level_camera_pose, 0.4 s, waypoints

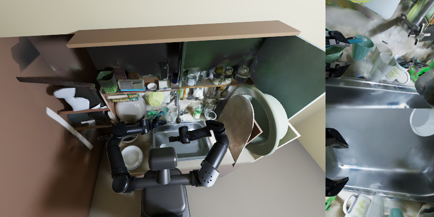R 173 1152 576, 6 83 55, -13 -54 83, 62. L -35 1099 748, 42 49 76, 33 70 -64, 34. Camera 1343, -1 78 63, 100 1 0
R543788394506583555487446583062 L491775437542549576533570436034

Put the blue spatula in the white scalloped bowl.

R543788394506583555487446583063 L495770450536541584540575447034
